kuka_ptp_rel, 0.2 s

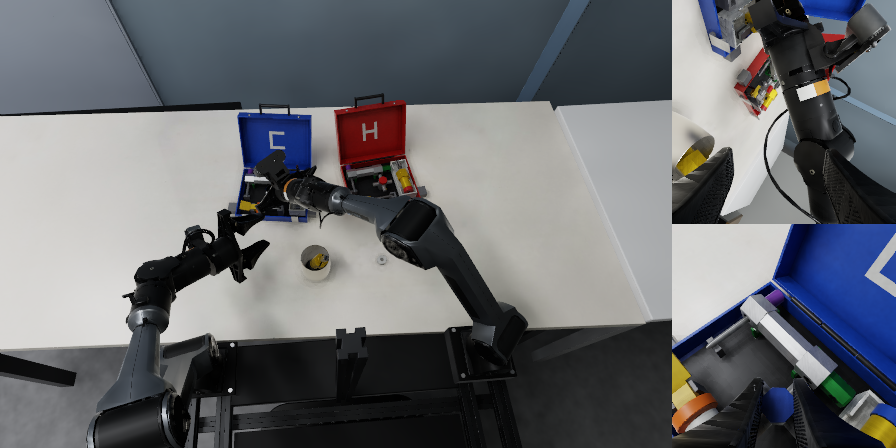R joints 48 135 -100 -20 14 25, 418 151 52, 53 45 -72, 64 -77 -1, 20. L joints 17 53 -20 -80 55 -5, 234 163 173, 65 -68 -34, 49 4 87, 60. Camera -153 26 922, 47 -3 -88, -5 -100 0

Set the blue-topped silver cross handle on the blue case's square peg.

R: PTP_REL {A1 0.03, A2 0.21, A3 -0.29, A4 0.00, A5 0.09, A6 0.06}
R: GRIP(6.0)
L: GRIP(60.2)
